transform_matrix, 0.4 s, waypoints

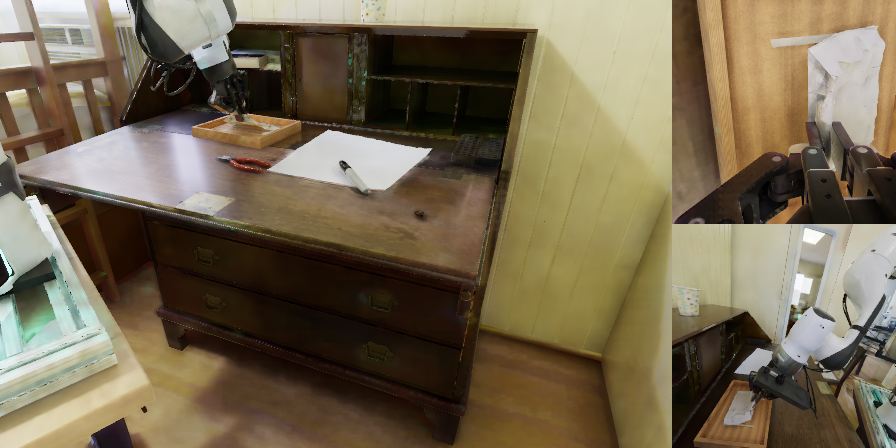R 531 255 57, 39 14 -91, 85 33 41, 9. Camera 42 -672 302, 58 67 -47, 76 -65 1
matrix: -0.360 0.847 0.391 0.531 0.933 0.334 0.136 0.255 -0.015 0.414 -0.910 0.057; gripper: 0.009

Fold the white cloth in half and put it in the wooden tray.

matrix: -0.365 0.846 0.389 0.526 0.931 0.331 0.156 0.259 0.003 0.419 -0.908 0.041; gripper: 0.000
